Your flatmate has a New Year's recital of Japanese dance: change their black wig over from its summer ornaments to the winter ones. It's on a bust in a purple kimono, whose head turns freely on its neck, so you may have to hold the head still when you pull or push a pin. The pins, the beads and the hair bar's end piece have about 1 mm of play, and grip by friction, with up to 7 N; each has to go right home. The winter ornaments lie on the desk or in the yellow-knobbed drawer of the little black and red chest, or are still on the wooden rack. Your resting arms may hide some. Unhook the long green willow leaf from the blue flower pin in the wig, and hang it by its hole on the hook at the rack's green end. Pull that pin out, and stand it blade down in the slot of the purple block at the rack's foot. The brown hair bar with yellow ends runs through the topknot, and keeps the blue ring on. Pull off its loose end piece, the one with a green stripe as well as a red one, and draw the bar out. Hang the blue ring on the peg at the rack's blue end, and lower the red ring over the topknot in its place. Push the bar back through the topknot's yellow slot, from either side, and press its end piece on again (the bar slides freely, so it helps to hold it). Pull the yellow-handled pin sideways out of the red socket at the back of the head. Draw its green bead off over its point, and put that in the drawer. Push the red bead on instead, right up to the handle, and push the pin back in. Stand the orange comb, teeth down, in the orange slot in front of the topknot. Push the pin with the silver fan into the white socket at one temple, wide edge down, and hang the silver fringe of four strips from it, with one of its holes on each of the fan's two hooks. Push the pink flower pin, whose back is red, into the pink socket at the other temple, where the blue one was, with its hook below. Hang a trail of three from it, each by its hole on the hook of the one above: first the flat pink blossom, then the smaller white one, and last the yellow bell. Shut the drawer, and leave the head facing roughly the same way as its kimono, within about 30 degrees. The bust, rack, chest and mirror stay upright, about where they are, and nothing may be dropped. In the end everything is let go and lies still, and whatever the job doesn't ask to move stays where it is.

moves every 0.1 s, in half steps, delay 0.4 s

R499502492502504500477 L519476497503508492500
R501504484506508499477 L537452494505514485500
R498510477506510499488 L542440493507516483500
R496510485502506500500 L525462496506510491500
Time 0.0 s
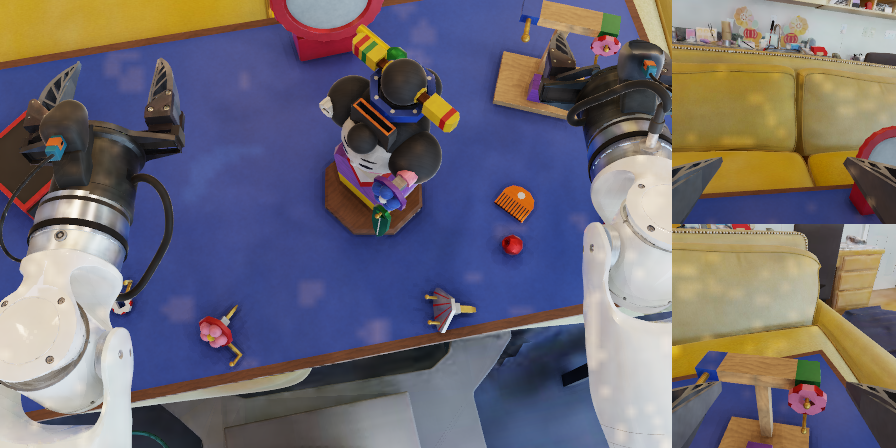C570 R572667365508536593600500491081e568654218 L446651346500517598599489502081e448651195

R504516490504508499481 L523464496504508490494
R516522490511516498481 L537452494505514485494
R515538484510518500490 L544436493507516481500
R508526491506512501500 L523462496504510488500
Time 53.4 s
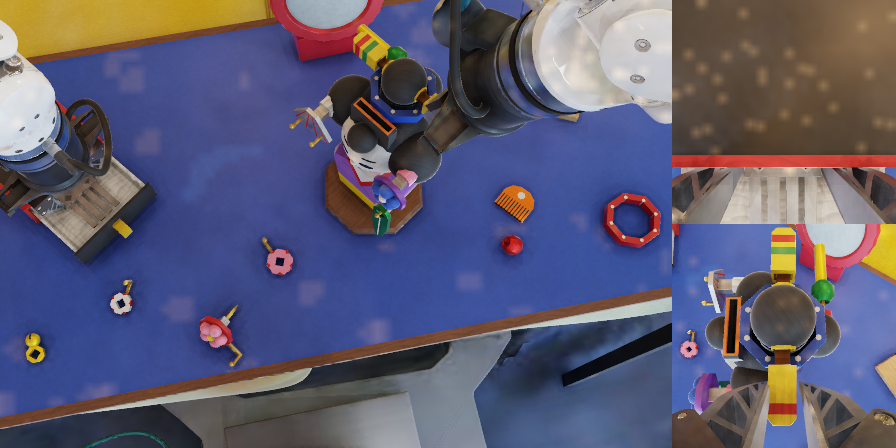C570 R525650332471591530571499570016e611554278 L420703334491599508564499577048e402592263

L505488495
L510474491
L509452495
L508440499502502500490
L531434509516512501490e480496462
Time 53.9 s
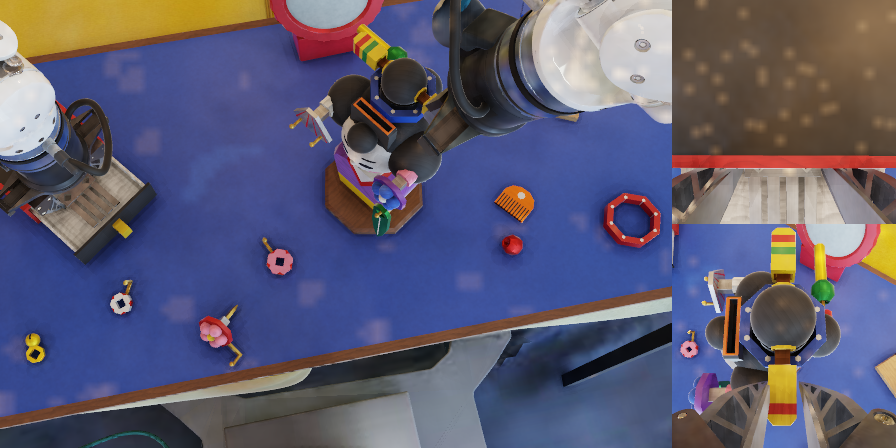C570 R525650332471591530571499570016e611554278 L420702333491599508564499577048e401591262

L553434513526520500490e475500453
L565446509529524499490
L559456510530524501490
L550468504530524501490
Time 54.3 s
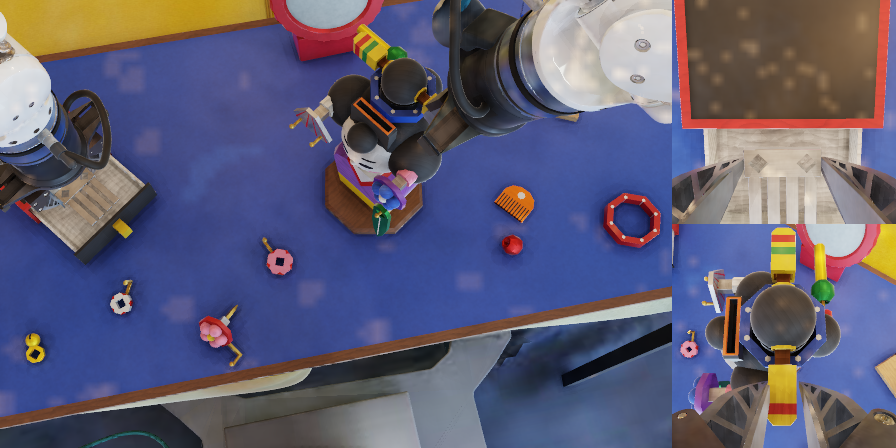C570 R525650332471591530571499570016e611554278 L423693332491599510565498576048e400588259

L546474504530524501490
L538482500530522501490
L539486496530522501490
L536488494530522503490
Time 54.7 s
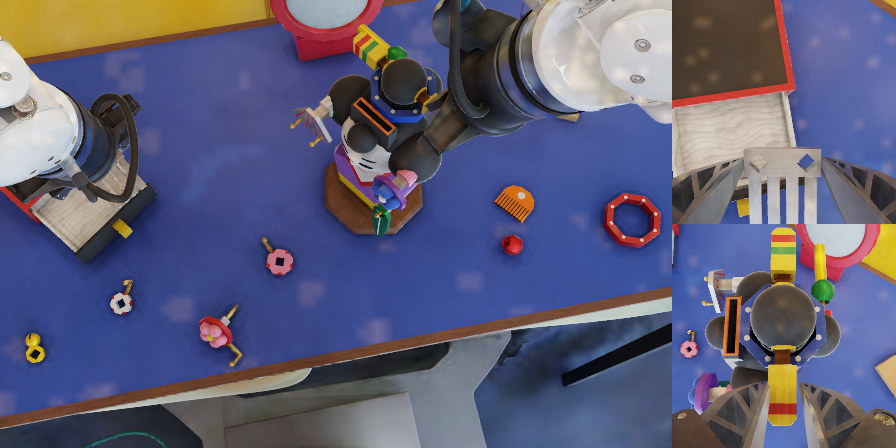C570 R525650332471591530571499570016e611554278 L435684334494595532577484562048e395588250

L537488496530524503490
L535490496528524501490
L535490498528522501490
L533488497528520503490
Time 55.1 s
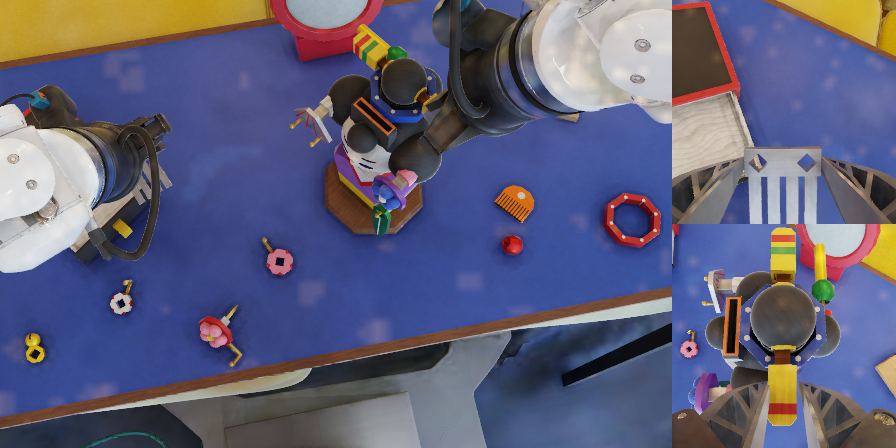C570 R525650332471591530571499570016e611554278 L443680335501585553586473543048e393589242

L533488495528522503490
L533490497530522501490
L531492497530522501490
L531492497528522503490
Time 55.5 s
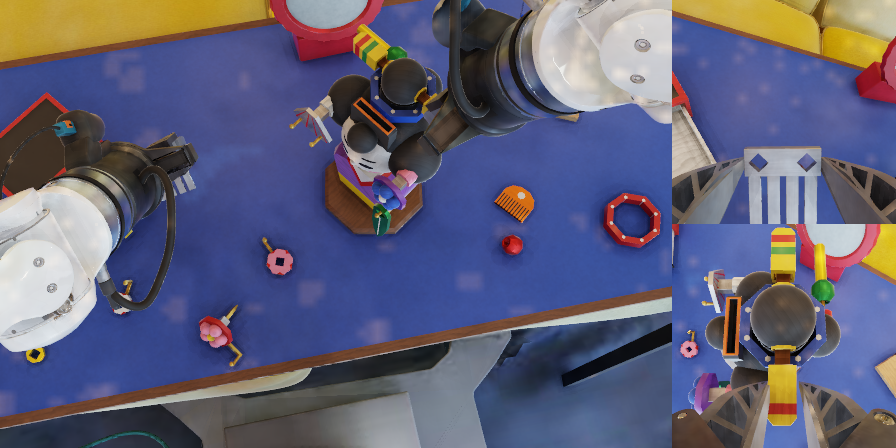C570 R525650332471591530571499570016e611554278 L452678335511572569592467520048e391591235

L529490499530520503490
L530490501530520503490
L531492499528522503490
L530490501530522503490
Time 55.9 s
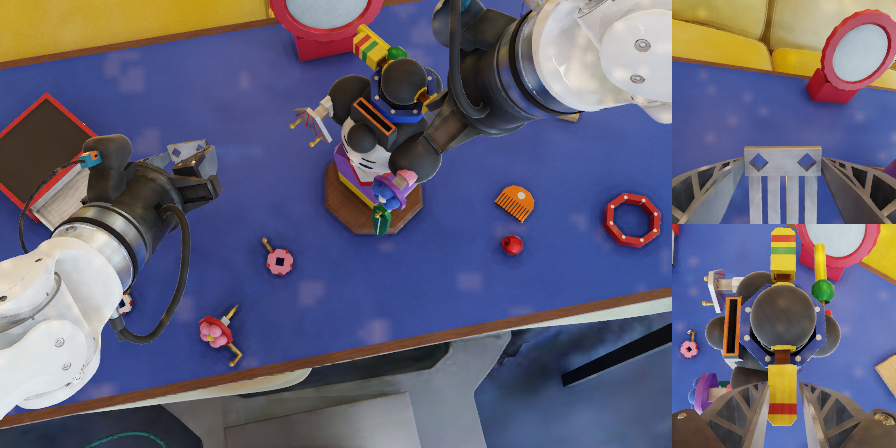C570 R525650332471591530571499570016e611554278 L460675334524555580594465495047e391593232

L531492499530522503490
L533492499530522503490
L532490501530522503490
L532490501530522501490
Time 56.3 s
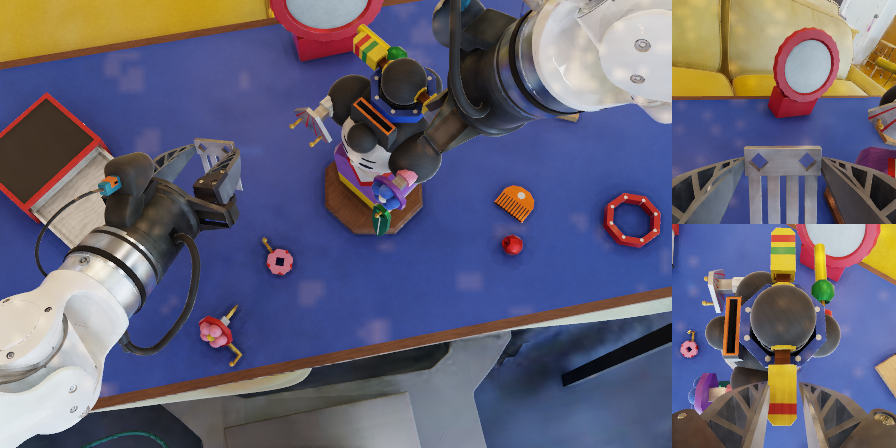C570 R525650332471591530571499570016e611554278 L468673334538537585591469473047e391595233

L532490501530522501490
L530492501528520503490
L524492502524516502490
L518492503520514501490
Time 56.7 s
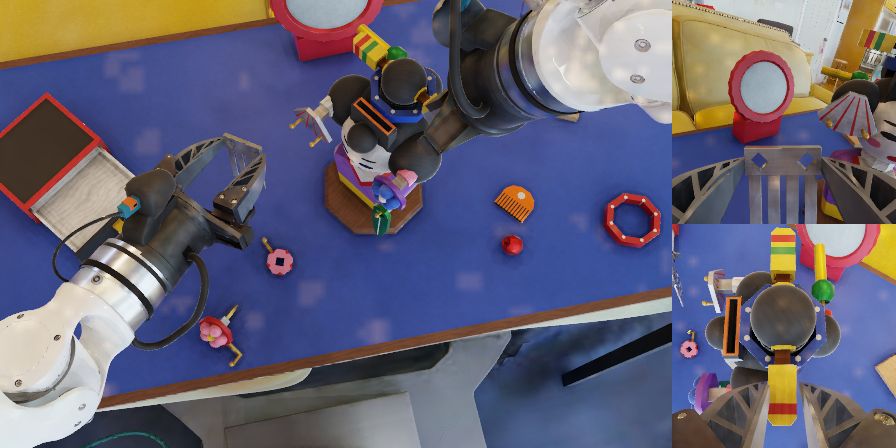C570 R525650332471591530571499570016e611554278 L476670333552519583585479452047e393599239

L510494504512506502490
L507494505510504502490
L512490502512508500490
L513490504512508500490e505522493
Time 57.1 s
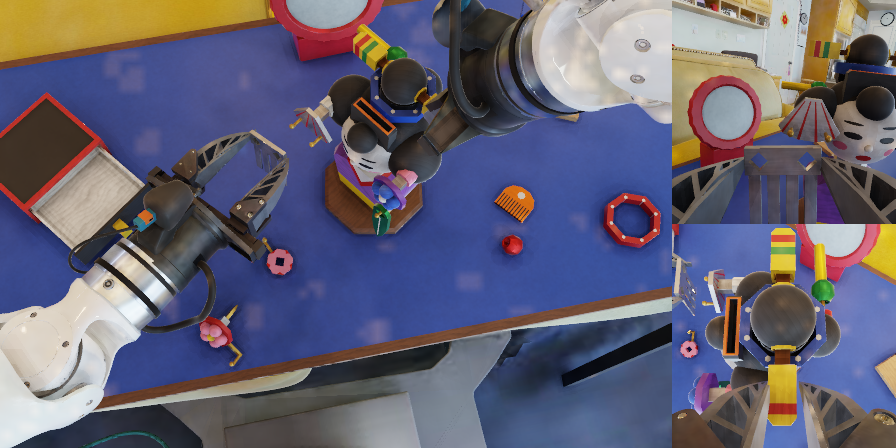C570 R525650332471591530571499570016e611554278 L482669333564504577577489437047e396603245

L512492504512508500490e504526488
L509488506514506500490
L505490507510504500490
L501494504
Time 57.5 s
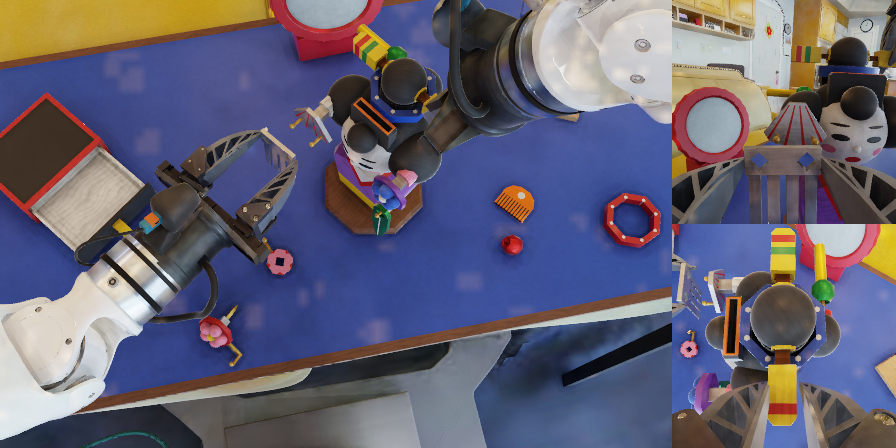C570 R525650332471591530571499570016e611554278 L485669332568500573573494432047e397606248

L497496504
L499494504
L499494504
L497496504
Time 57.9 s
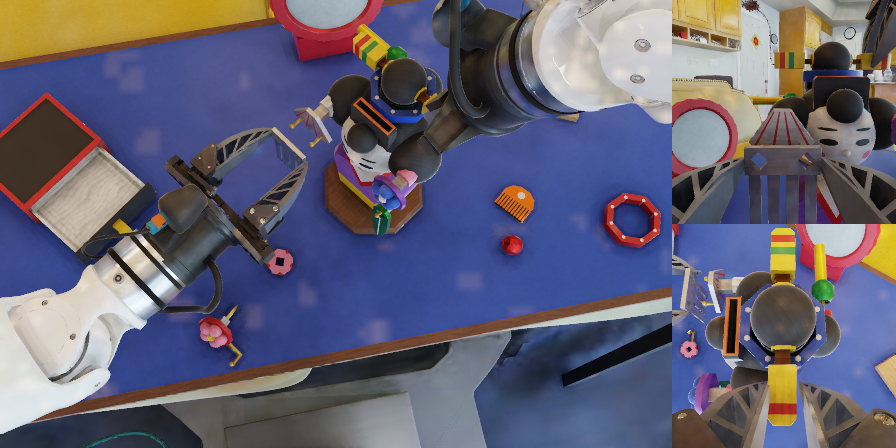C570 R525650332471591530571499570016e611554278 L487668332572495570570499428047e398609247

L498498502
hold
hold
hold
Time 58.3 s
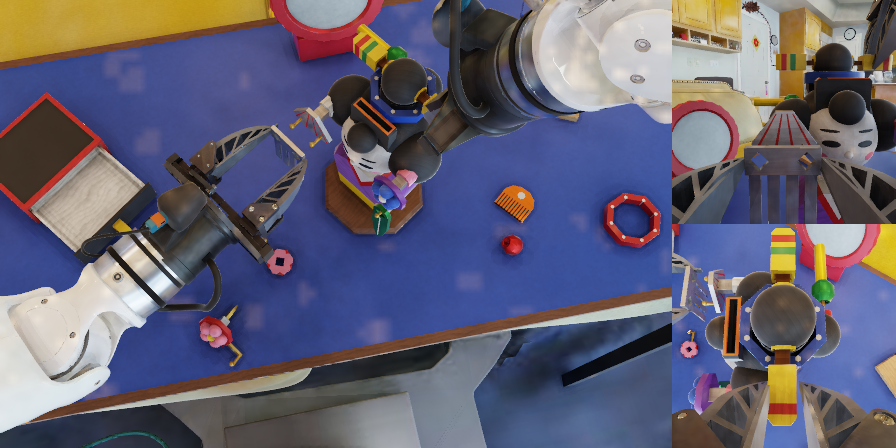C570 R525650332471591530571499570016e611554278 L487668333572495570570499428047e398609247

L504500503504498499490
L509502506505498497490
L515504507505498495490
L509500506e508524491
L504502503e500516486
L497498504
hold
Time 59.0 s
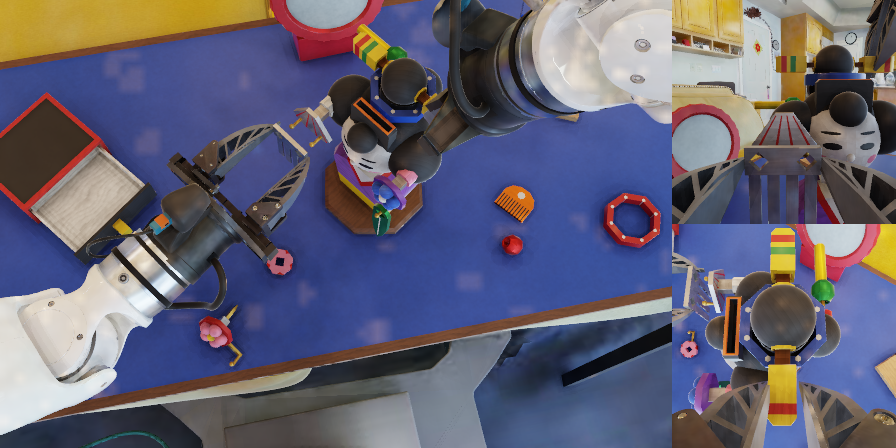C570 R525650332471591530571499570016e611554278 L488667334571491570571500429047e399611248

hold
hold
L505502505
L509502510498500502490
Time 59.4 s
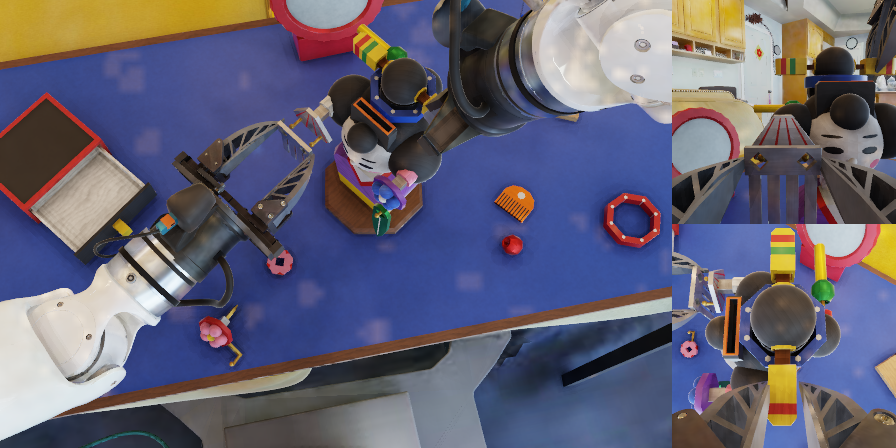C570 R525650332471591530571499570016e611554278 L489667334570490571571500429047e400614247

L512500512
L513496510
L513498510e504514490
L508500511e502516486
L503502507
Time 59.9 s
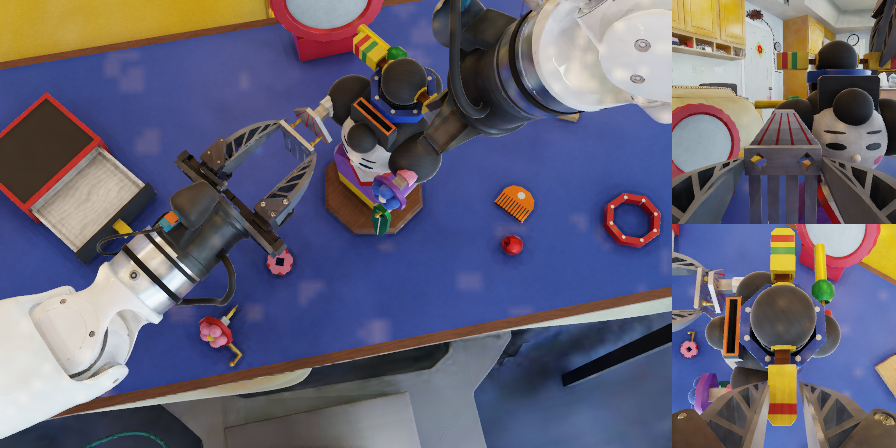C570 R525650332471591530571499570016e611554278 L490668335570491571571500430047e400614247

L502506502
L504504501
L502500500
hold
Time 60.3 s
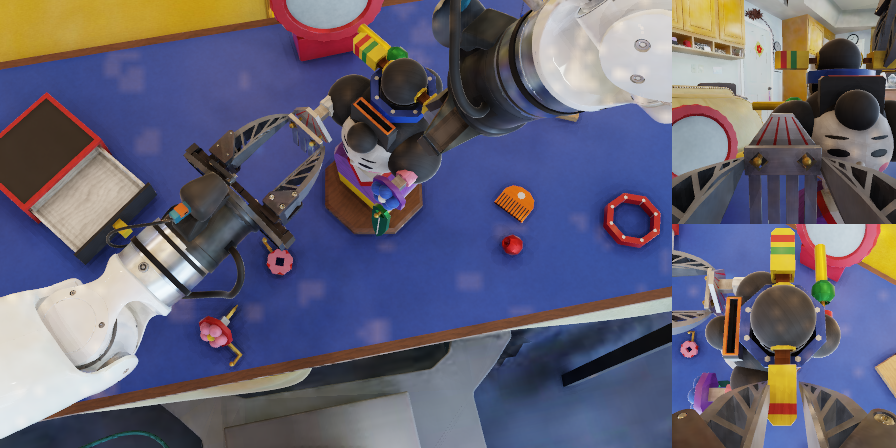C570 R525650332471591530571499570016e611554278 L491668337570491571571500430047e401616247

hold
L502500500500502500514
L502500500500502500511
L500498502500500500508
L500500500
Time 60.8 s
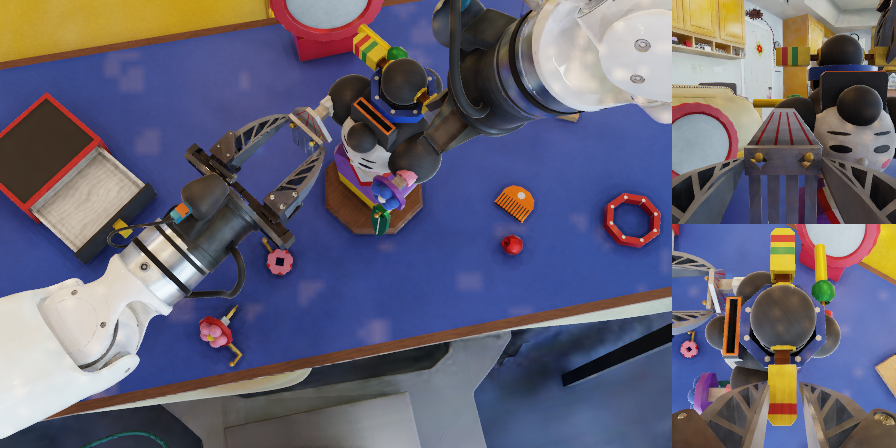C570 R525650332471591530571499570016e611554278 L492669337570491571571500430047e401617247

hold
hold
L491502490
L483502481
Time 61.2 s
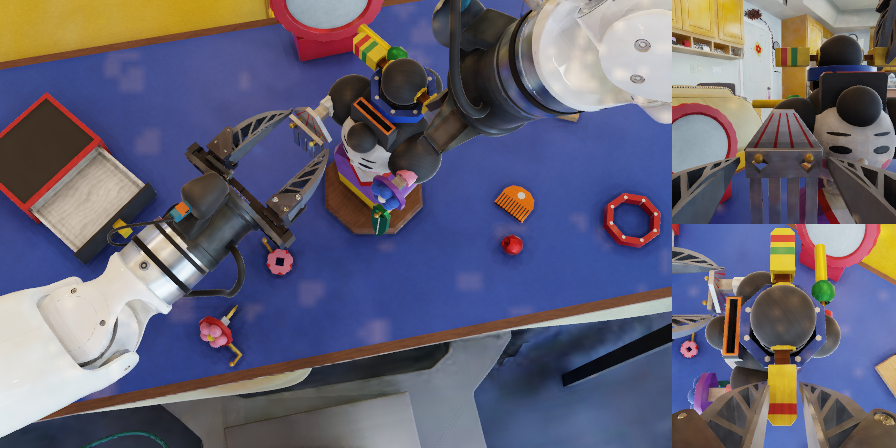C570 R525650332471591530571499570016e611554278 L492669337570491570571500429057e401616247

L472500473495504505500
L466498470492508511500
L468484487489512518494
L478476498484518524494e472444463
L481464505486518524492e477448466
L481462507486518524495
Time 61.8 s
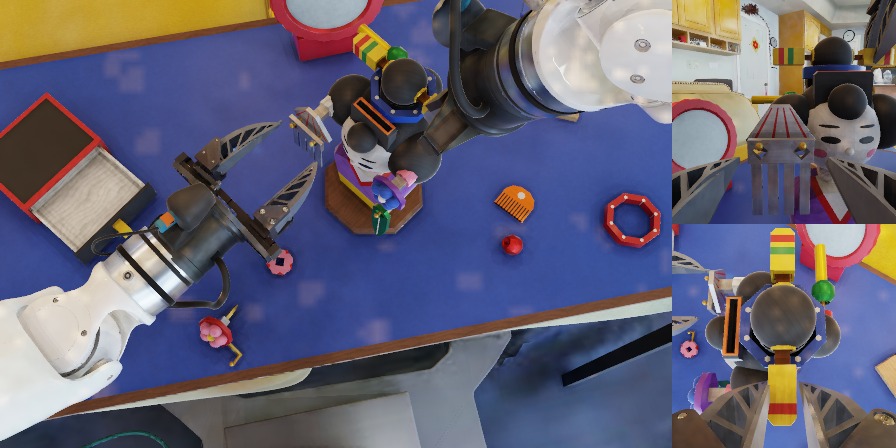C570 R525650332471591530571499570016e611554278 L488669333572495569569500428057e398613243

L483464507486518524492
L480464511486518524494
L487474518489514518481
L494482525494508511483
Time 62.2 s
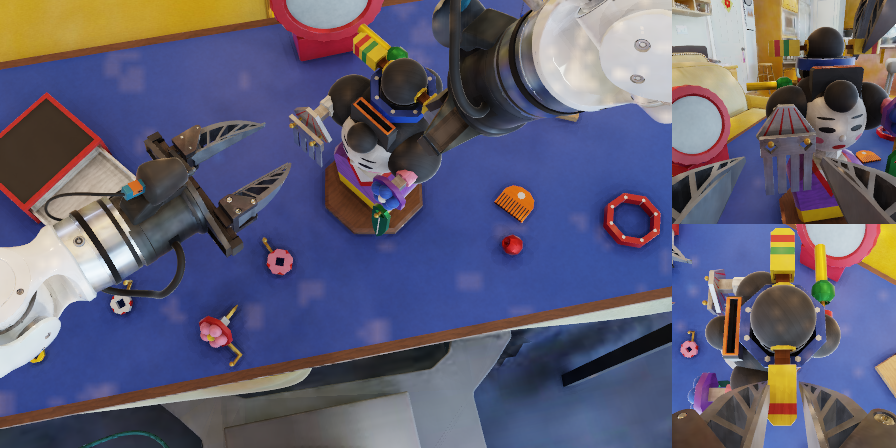C570 R525650332471591530571499570016e611554278 L483666332580516558559502419049e393602237

L499492520497506508491
L497492518497504506500
L497494516497504506500
L497494516497504506500
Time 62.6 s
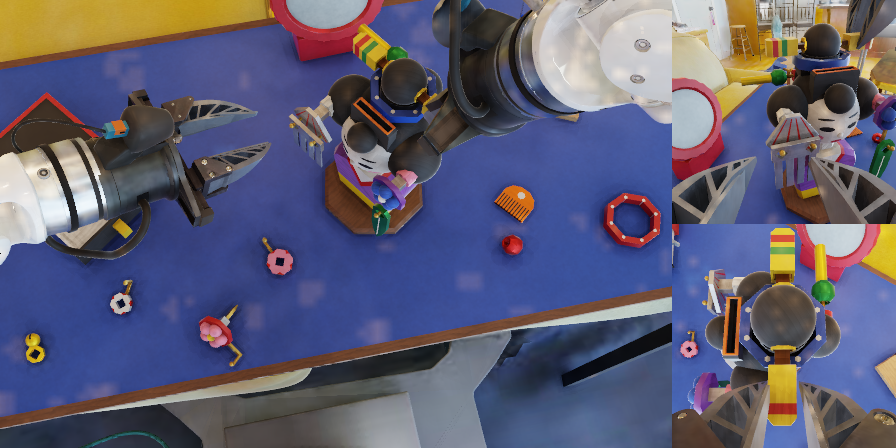C570 R525650332471591530571499570016e611554278 L480661334582534547549501413031e392596236

L497494516497504506500
L498494514497502506500
L499496508
L500496502
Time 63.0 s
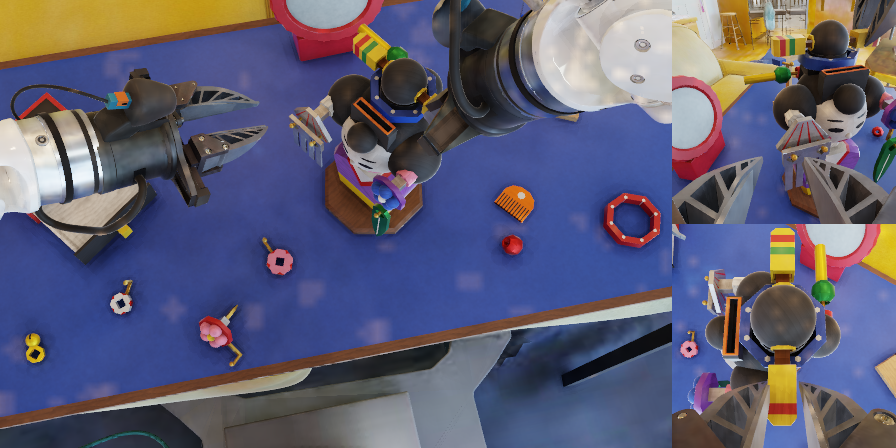C570 R525650332471591530571499570016e611554278 L480660337582539543546501411027e393596240

hold
hold
R503500507500484500490
R504500513500470500490
